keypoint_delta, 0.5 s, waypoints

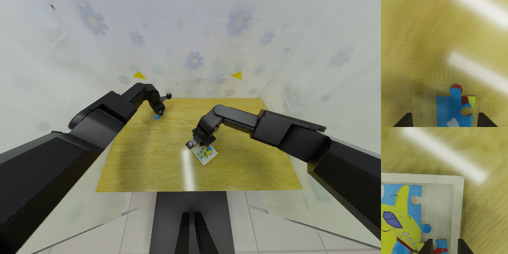R 55 534 201, -15 98 -13, -65 0 76, 17. L -199 568 437, 0 100 0, 59 0 -81, 45. Base. Camera 596, 1 87 49, 100 -1 0

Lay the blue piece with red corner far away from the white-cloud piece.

R500500500503500497497500503 L502508496503500497498499504
